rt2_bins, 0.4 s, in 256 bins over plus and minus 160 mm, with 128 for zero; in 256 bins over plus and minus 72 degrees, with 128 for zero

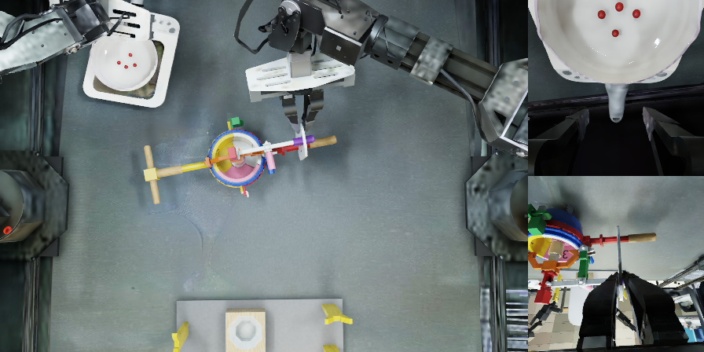R 125 -54 145, -52 -8 -85, 16 -99 0, 4. L 320 242 107, 49 -9 -87, 18 98 0, 51. Camera 0 7 849, 7 0 -100, 0 -100 0

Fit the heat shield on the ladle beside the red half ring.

0 128 128 128 128 128 128 255 128 128 128 128 128 128 43
